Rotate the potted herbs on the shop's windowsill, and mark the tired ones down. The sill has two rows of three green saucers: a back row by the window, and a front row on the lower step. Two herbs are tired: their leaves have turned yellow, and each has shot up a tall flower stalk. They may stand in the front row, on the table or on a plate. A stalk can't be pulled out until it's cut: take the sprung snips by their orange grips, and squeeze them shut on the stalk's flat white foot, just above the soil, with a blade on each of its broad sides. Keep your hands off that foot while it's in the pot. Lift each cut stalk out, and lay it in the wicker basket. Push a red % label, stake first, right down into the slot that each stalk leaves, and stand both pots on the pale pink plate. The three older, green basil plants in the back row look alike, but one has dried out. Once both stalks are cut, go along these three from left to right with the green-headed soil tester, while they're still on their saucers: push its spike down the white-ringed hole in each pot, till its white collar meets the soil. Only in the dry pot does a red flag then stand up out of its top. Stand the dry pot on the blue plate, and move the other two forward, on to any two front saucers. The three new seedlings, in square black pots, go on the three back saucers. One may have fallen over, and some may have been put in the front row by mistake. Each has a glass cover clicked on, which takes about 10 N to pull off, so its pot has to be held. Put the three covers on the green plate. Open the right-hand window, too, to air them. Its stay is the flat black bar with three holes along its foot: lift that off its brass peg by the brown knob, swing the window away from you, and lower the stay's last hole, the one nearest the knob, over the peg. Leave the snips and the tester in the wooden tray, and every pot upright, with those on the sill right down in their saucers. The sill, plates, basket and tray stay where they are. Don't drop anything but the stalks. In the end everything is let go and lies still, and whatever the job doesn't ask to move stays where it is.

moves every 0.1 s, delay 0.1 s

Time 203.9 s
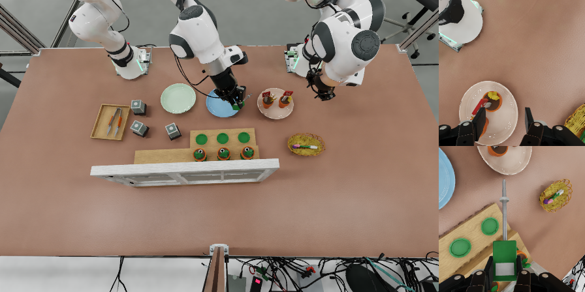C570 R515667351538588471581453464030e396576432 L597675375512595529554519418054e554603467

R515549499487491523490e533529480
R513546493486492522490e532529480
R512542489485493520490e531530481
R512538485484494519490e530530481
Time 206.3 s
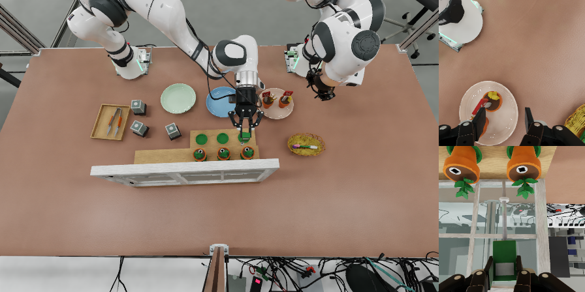C570 R521666317500537407600504502030e415599417 L597676375511595529554519418054e554603467

R520516503495498496490e511520494
R519518505496498497490e511519495
R518519505497498497490
R518520506498498497490
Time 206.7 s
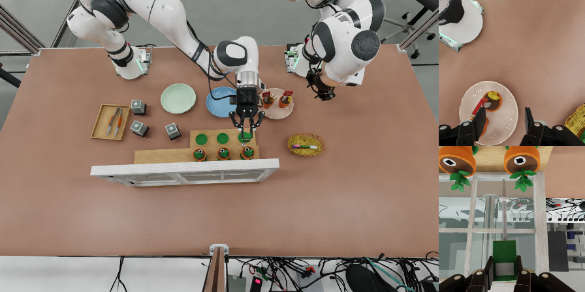C570 R522664315500533406600504502030e416600416 L597676375511595529554519418054e554603467

R518520506498498496490
R518520506498498496490
R515520505499499497490
R510518503
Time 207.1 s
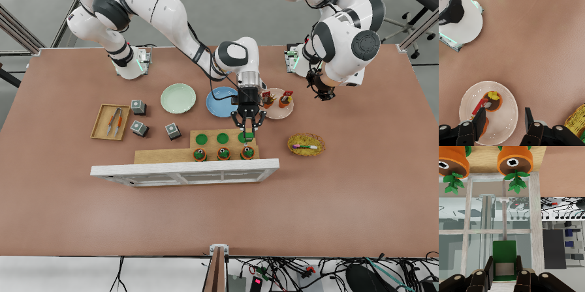C570 R524666316502532405600501503030e417602416 L597676375511595529554519418054e554603467

R505511501
R502503500
R500498500
R499495501
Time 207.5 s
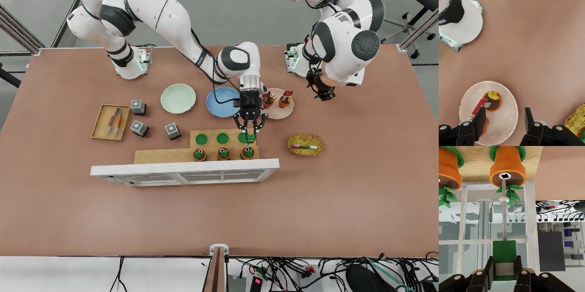C570 R526670316503532405600500503030e419605415 L597676375511595529554519418054e554603467

R499496502
R499498503
R498498503
R498498503
R498498502
R499501501
R499504499
R500505498
R500507498
R500509498
R500509498
R500509498
